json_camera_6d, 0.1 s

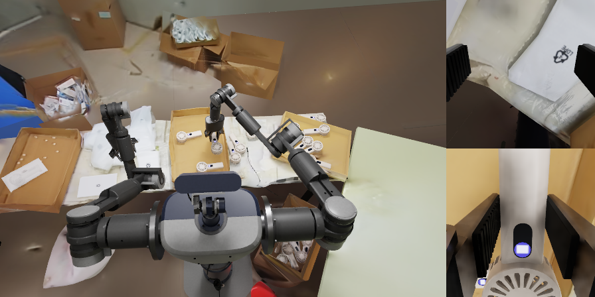R -49 -55 1421, -5 45 89, 97 -20 16, 31. L -476 36 1327, -3 55 84, 73 -56 39, 74. Camera 1318, 0 -49 -87
{"right": {"position": [-0.049, -0.055, 1.421], "rotation": [-0.254, -0.870, 0.423, 0.966, -0.204, 0.160], "gripper": 0.031}, "left": {"position": [-0.476, 0.036, 1.327], "rotation": [-0.683, -0.622, 0.384, 0.730, -0.561, 0.390], "gripper": 0.074}}

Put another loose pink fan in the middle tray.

{"right": {"position": [-0.049, -0.031, 1.457], "rotation": [-0.251, -0.866, 0.432, 0.967, -0.208, 0.147], "gripper": 0.000}, "left": {"position": [-0.476, 0.037, 1.327], "rotation": [-0.683, -0.621, 0.384, 0.729, -0.562, 0.390], "gripper": 0.074}}
